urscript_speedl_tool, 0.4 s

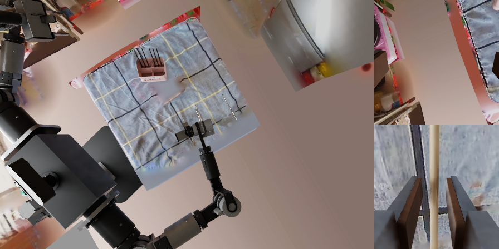R 6 1366 8, 0 100 0, 91 0 42, 16. L -520 972 453, 39 87 30, 21 24 -95, 74. Camera 1387, 0 100 4, 100 0 0

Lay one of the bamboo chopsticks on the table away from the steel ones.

speedl(in_tool([-0.001, 0.000, 0.016, 0.00, 0.00, 0.00]), a=5) # right
rq_move(213) # right
speedl(in_tool([0.000, 0.000, 0.000, 0.00, 0.00, 0.00]), a=5) # left
rq_move(0) # left
